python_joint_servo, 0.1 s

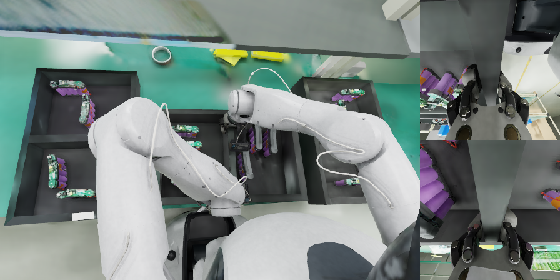R joints 10 -102 -62 -53 -98 -32 -35, 461 -15 80, 2 0 -100, 0 100 0, 28. L joints -7 -81 47 -118 10 21 -46, 177 75 82, 0 1 -100, -100 1 0, 25. Camera 159 204 927, 28 -16 -95, -5 -99 15
right.servo_j([0.169, -1.775, -1.074, -0.930, -1.704, -0.562, -0.604])
right.gripper.move(0.028)
left.servo_j([-0.129, -1.408, 0.813, -2.061, 0.175, 0.373, -0.805])
left.gripper.move(0.025)

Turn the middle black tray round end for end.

right.servo_j([0.161, -1.776, -1.076, -0.921, -1.707, -0.560, -0.612])
right.gripper.move(0.000)
left.servo_j([-0.117, -1.413, 0.818, -2.048, 0.184, 0.387, -0.799])
left.gripper.move(0.000)
